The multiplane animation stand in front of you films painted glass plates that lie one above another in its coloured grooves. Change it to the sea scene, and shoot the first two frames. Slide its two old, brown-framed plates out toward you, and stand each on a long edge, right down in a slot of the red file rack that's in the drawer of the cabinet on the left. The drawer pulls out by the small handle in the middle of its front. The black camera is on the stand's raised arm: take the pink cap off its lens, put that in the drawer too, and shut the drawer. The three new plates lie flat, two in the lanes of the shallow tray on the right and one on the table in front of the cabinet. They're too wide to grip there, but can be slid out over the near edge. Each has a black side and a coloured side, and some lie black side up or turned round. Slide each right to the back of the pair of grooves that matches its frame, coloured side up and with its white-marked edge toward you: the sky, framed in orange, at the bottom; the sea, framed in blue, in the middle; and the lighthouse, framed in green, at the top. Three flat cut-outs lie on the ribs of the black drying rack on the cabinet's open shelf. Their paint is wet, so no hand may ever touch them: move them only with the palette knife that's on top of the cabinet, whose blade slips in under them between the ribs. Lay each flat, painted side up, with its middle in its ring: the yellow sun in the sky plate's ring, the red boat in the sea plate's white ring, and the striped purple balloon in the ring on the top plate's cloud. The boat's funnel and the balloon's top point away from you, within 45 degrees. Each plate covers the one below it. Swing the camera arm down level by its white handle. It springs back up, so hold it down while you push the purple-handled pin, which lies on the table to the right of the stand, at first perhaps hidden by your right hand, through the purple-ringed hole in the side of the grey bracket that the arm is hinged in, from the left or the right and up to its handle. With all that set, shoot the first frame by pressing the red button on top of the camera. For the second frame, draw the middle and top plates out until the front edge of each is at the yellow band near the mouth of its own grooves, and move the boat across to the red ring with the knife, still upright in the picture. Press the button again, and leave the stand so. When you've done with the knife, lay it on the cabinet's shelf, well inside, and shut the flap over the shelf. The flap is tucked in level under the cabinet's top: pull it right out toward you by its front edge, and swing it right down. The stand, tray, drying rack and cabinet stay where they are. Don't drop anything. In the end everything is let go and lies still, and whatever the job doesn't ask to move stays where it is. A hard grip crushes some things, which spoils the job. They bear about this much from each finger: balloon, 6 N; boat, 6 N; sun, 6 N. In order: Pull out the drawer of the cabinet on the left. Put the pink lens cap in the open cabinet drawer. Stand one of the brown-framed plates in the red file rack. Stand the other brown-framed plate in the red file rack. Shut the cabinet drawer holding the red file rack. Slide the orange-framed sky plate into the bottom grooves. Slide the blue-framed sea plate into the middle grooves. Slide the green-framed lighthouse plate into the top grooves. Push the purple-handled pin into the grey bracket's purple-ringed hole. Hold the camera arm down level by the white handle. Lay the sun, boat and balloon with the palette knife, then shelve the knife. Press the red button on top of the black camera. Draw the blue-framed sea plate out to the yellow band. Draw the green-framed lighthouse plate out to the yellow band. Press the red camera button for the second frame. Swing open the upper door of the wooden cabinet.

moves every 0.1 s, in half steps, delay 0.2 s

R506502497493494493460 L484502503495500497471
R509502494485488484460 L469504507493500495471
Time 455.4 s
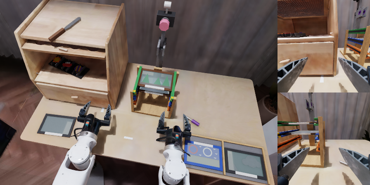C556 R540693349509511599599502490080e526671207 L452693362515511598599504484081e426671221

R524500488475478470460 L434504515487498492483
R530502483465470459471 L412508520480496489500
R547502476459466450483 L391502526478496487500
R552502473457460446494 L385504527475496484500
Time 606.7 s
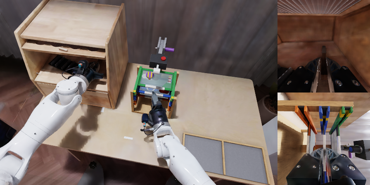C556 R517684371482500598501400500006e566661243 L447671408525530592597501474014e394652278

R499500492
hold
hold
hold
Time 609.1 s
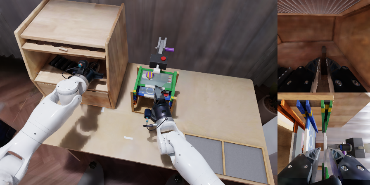C556 R520673375481500598500400500022e570657244 L447671408525530592597501474014e394652278

hold
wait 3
R500496502500500500479
R500496500500500500479
R498496488500500500491
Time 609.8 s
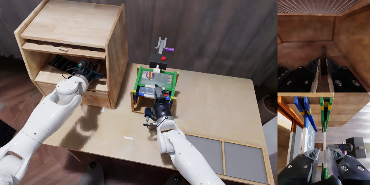C556 R520673375481500598500400500008e570657244 L447671408525530592597501474014e394652278

R496500474500502500495
R492502463500502500495
R491502459500500500495
R492500463
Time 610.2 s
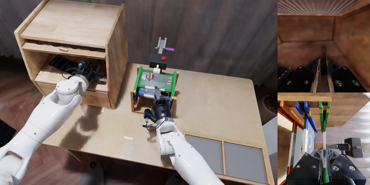C556 R519673370482500598500400500006e571657242 L447671408525530592597501474014e394652278

R493500469
R495500483
R499500492
hold
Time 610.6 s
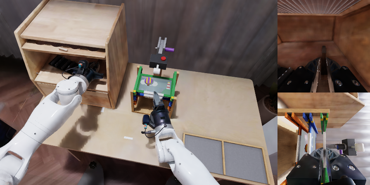C556 R518673366482500598501400500006e572657239 L447671408525530592597501474014e394652278

hold
R500500498500500500517
R500500498500500500517
R500500498500500500513
hold
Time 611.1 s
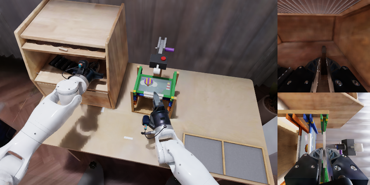C556 R518673365482500598501400500020e572657238 L447671408525530592597501474014e394652278

hold
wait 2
R496500478
R491500457
R491490457496498499479
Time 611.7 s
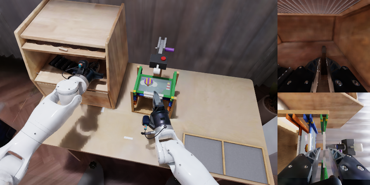C556 R518673362482500598500400500022e574656236 L447671408525530592597501474014e394652278

R496476466491496497479
R512438498481494497491
R524410522473492494500
R533364543474490492500
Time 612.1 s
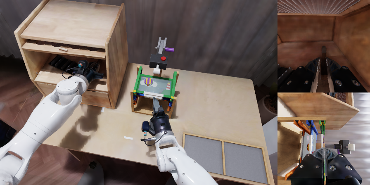C556 R519668358479514597498401513000e580649236 L447671408525530592597501474014e394652278

R536354547470488491500
R535348555470488491500
R536352559470488491500
R525384565474490492500
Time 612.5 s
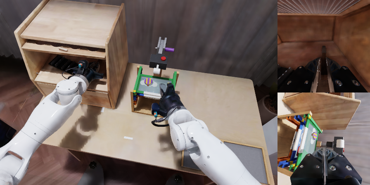C556 R524647365473537589491407536000e586638245 L447671408525530592597501474014e394652278

R516410570478492491500
R495466570483494493500
R486496573489498494500e452490577
R483530547491498495500e465506544
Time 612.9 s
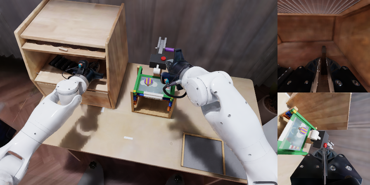C556 R527631378471553579482416551000e583629262 L447671408525530592597501474014e394652278

R490532524
R497530509
R496528501
R496516499
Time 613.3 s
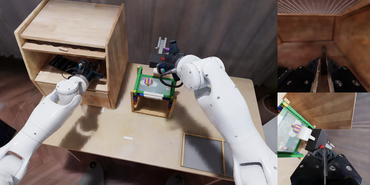C556 R525637385472557577481418553000e579629269 L447671408525530592597501474014e394652278

R498512498
R498508498
R498506498
R498506498
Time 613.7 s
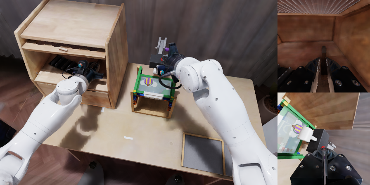C556 R525638385472557577481418553000e578630269 L447671408525530592597501474014e394652278

R498506498
R498506498
R500504500
hold
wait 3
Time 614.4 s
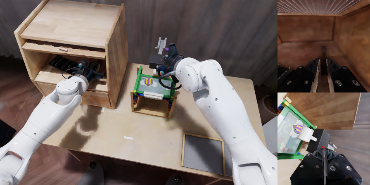C556 R525638385471557577480418553000e578630269 L447671408525530592597501474014e394652278

R500484500 L500500500500500500515
R500468500 L500500500500500500515
R511460490500500500540 L496492478502498500512
R523462482500502500540 L491482459
R549468464497504496530 L484470440500498486512
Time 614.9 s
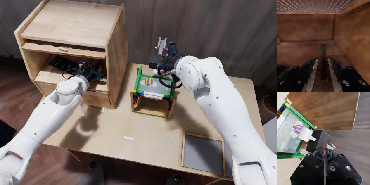C556 R526635383471559576480419555020e580628267 L447671405524531592597501474027e391652275

R565470449495504497510 L477456431500496474512
R569470448495504497500 L466440431500488449507
R559476454495504497500 L463428433498484425500
R541480467 L457422446496482412500
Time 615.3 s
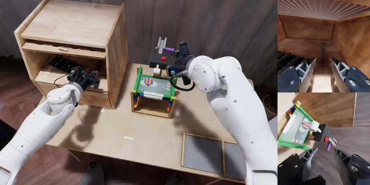C556 R537632374474563573480422560040e585626263 L443666392527528592595480478039e387655264

R527484477 L456418456495482408500e538546421
R513488490 L458418468495484406500e561552437
R504490497 L460422476492484404500
R500490500 L463430484494486414500
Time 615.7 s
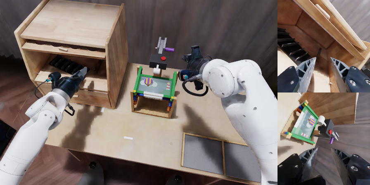C556 R543631369476565572480424561040e589624257 L437652382531514594563423491039e392662250

R500490502 L467438487494488424500
R502490502 L476452500494490440500
R500490502 L482460511497490454500
R500492502 L493474534500494476500
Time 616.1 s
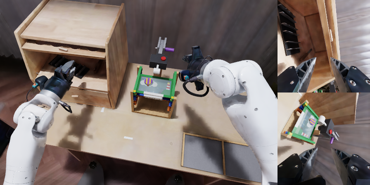C556 R543630369476564573480423561040e589624257 L431640380527502596507400500039e404669247

R500494500 L500486551501498492500
R500494500 L504494548
L502496540
L500498522
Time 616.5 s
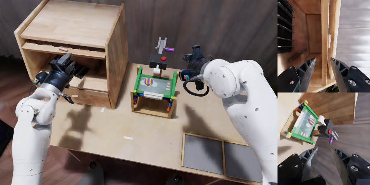C556 R543630369476564573480423561040e589624257 L432637388526500596500400500039e409670252

L497496509
L496496501
L496496501
L498496500
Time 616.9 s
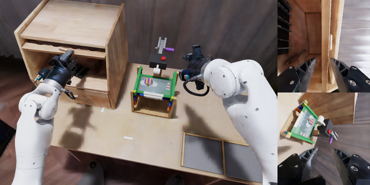C556 R543629369476564573480423560040e589624257 L432638390526500597500400500039e409669255

L498496500
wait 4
L498500500500500500461
L496500501500500500461
L494500479500500500475
